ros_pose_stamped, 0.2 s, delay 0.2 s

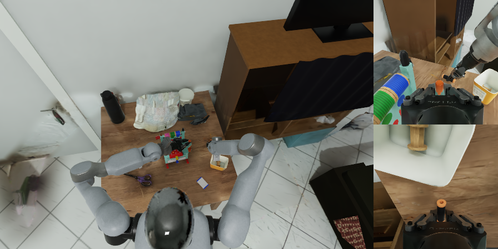R 593 -217 33, 50 2 -87, -4 100 -1, 18. L 536 -58 178, 51 -69 -51, -81 -59 0, 18. Camera -81 -37 1403, 52 0 -86, 3 -100 2
right_pose: {position: {x: 0.5929, y: -0.2174, z: 0.0331}, orientation: {x: -0.020, y: 0.966, z: 0.002, w: 0.256}}
right_gripper: {position: 0.0181}
left_pose: {position: {x: 0.5356, y: -0.0579, z: 0.1775}, orientation: {x: 0.775, y: -0.392, z: 0.443, w: 0.224}}
left_gripper: {position: 0.0183}

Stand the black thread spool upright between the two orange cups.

right_pose: {position: {x: 0.5842, y: -0.1921, z: 0.0559}, orientation: {x: 0.011, y: 0.969, z: 0.119, w: 0.214}}
right_gripper: {position: 0.0000}
left_pose: {position: {x: 0.5366, y: -0.0583, z: 0.1892}, orientation: {x: 0.772, y: -0.392, z: 0.448, w: 0.224}}
left_gripper: {position: 0.0000}
